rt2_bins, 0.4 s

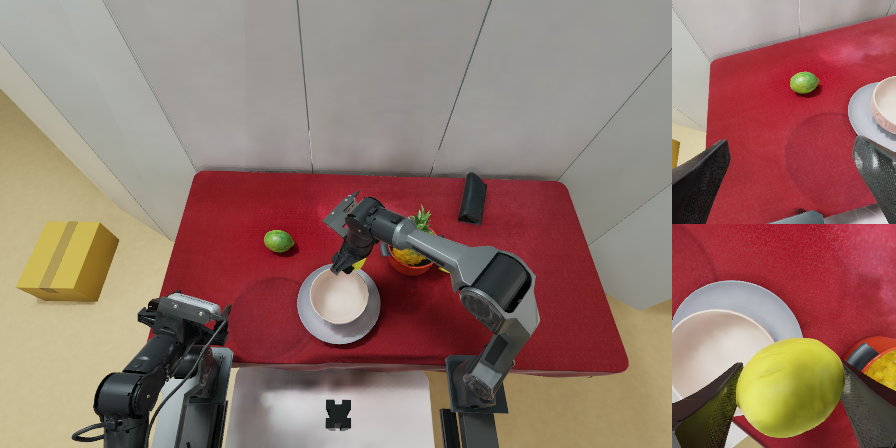R 261 -35 156, 12 7 -99, 76 -64 4, 75. L 100 271 256, 80 -12 -58, -22 -97 -10, 100. Camera -118 -4 962, 50 2 -87, 3 -100 0

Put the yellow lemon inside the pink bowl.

0 90 146 111 130 133 129 169 128 128 128 128 128 128 0
